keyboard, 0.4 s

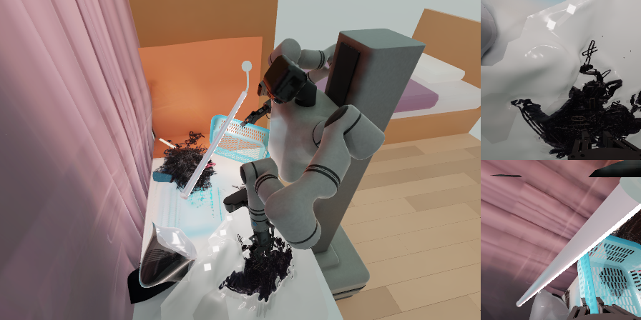R 12 590 883, -78 28 -56, -5 86 50, 15. L 75 749 373, 11 98 -19, 80 2 59, 25. Camera 840, 0 67 74, 100 0 0

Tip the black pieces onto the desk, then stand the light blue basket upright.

R> d18 f12 w20 i14 q8 j1 x15
